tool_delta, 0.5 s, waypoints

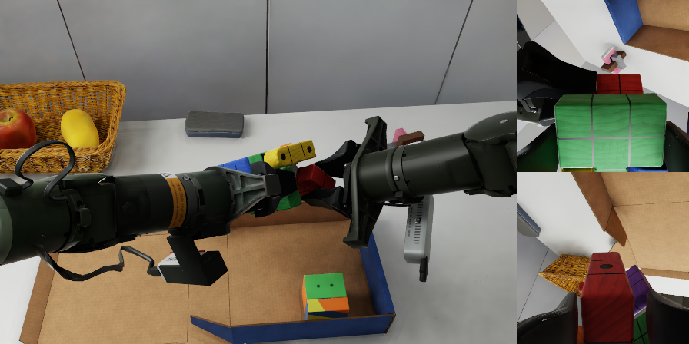R 77 460 381, -68 64 35, -25 24 -94, 39. L 8 434 353, 73 47 50, -67 65 36, 71. Camera 652, 0 75 66, 100 0 0

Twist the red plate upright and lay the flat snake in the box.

R500497502501501500501 L501501500500500500484
